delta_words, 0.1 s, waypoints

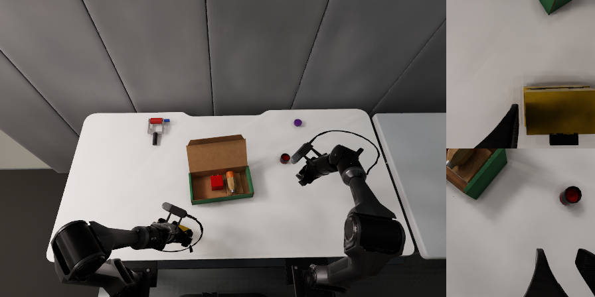R 293 874 392, -24 94 24, 69 0 72, 37. L -155 985 211, 11 95 30, 92 2 -38, 79. Camera 1025, 1 87 49, 100 -1 0

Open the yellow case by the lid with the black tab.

R down 1 away 1 tipaway 0 close 1 L left 1 down 4 near 5 tipnear 1 open 1
